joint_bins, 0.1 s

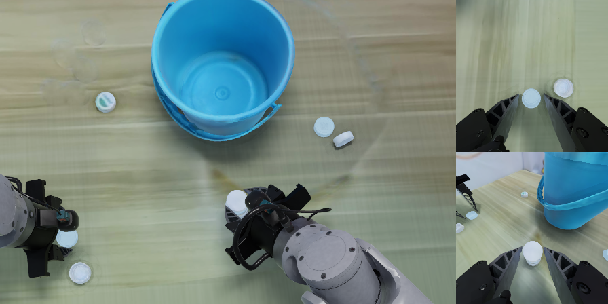R joints -114 -62 61 -129 15 48 -6, 295 -24 84, 58 41 -71, 57 -82 0, 36. L joints -18 -39 75 -105 -45 7 -19, 284 254 19, 0 -26 -97, -100 0 0, 43. Camera 100 15 1097, 26 -3 -97, -12 -99 0

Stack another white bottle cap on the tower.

128 128 129 129 129 127 129 145 128 128 128 128 128 128 130 96
